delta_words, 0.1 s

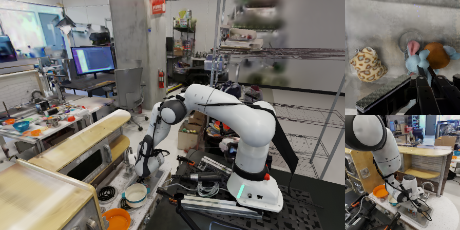R -205 913 888, -13 99 6, -27 3 -96, 9. Camera 894, 0 42 91, 100 0 0

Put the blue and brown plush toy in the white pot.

R right 2 up 4 tipaway 0 close 9
